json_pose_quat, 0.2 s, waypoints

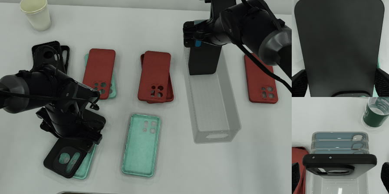R 511 -140 151, 57 8 -82, 14 -99 0, 98. L 277 158 27, -5 1 -100, -37 -93 0, 78. Camera 20 -28 691, 50 4 -86, 8 -100 0
{"right": {"position": [0.511, -0.140, 0.151], "rotation": [0.022, -0.951, -0.069, -0.300], "gripper": 0.098}, "left": {"position": [0.277, 0.158, 0.027], "rotation": [0.003, -0.982, 0.186, 0.026], "gripper": 0.078}}

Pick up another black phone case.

{"right": {"rotation": [0.023, -0.951, -0.069, -0.300], "gripper": 0.100}, "left": {"position": [0.277, 0.157, 0.028], "rotation": [0.002, -0.982, 0.187, 0.026], "gripper": 0.068}}
